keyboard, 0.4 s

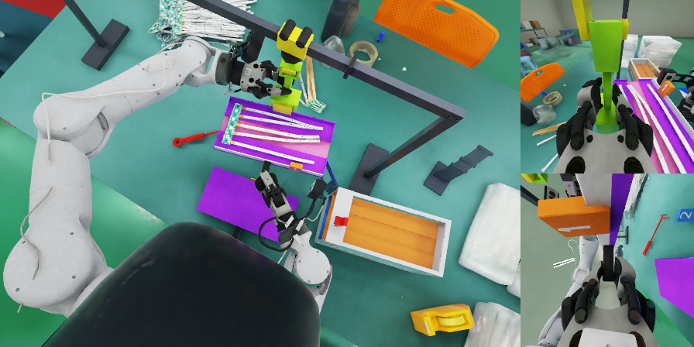R 10 746 178, -43 2 90, 0 100 -2, 19. L 69 659 379, 96 0 -27, -27 0 -96, 15. Camera 982, 0 97 24, 100 0 0

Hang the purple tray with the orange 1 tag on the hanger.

R> a1 f9 s1 k1 x19 L> w1 x15
